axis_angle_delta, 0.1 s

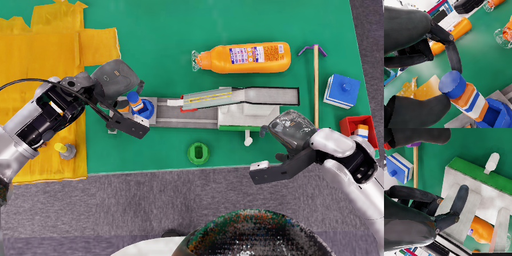R 314 -193 133, -1 17 -99, 84 54 9, 54, tips 25 112 133, 35 139 156, 23 95 76, -2 102 77, -25 106 74. L 443 164 140, 5 -5 -100, -72 69 -7, 28, tips 45 -128 106, 48 -131 147, 20 -97 66, 0 -104 68, -17 -108 66. Camera 145 9 985, 24 0 -97, -1 -100 0

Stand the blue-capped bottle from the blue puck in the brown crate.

right gripper: 5.2; thumb: 0.0 0.0 0.0; index: 0.0 0.0 0.0; middle: 0.0 0.0 0.0; ring: 0.0 0.0 0.0
left position: -1.7 6.3 0.4; rotation: 0.04 0.00 1.00 12.0; gripper: 2.4; thumb: 0.0 0.0 0.0; index: 0.0 0.0 0.0; ring: 0.0 0.0 0.0
